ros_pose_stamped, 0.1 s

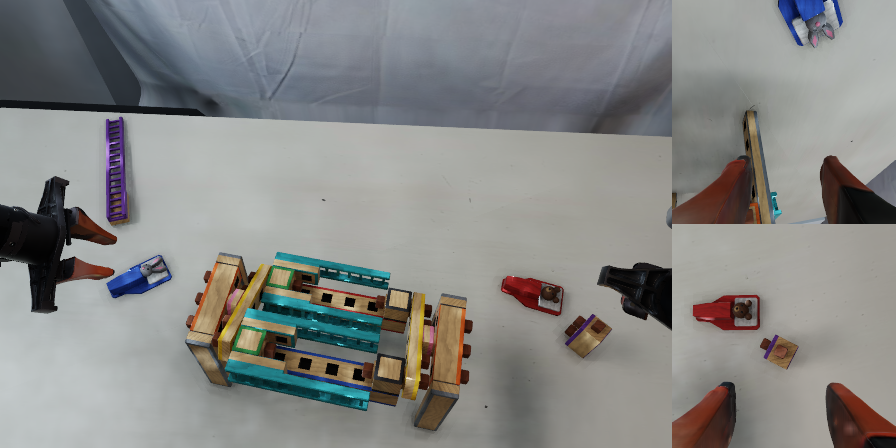R 262 -354 221, 43 -12 -90, -32 -95 -2, 44. L 323 309 166, 25 -51 -82, 97 14 21, 35. Camera -7 -9 758, 55 3 -83, 5 -100 0
right_pose: {position: {x: 0.2618, y: -0.3542, z: 0.2207}, orientation: {x: 0.961, y: -0.159, z: 0.226, w: 0.025}}
right_gripper: {position: 0.0443}
left_pose: {position: {x: 0.3228, y: 0.3091, z: 0.1655}, orientation: {x: 0.647, y: 0.701, z: -0.108, w: 0.280}}
left_gripper: {position: 0.0355}

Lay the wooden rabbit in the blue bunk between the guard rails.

right_pose: {position: {x: 0.2617, y: -0.3542, z: 0.2205}, orientation: {x: 0.961, y: -0.159, z: 0.226, w: 0.025}}
right_gripper: {position: 0.0455}
left_pose: {position: {x: 0.3385, y: 0.3506, z: 0.1378}, orientation: {x: 0.508, y: 0.783, z: -0.153, w: 0.325}}
left_gripper: {position: 0.0351}
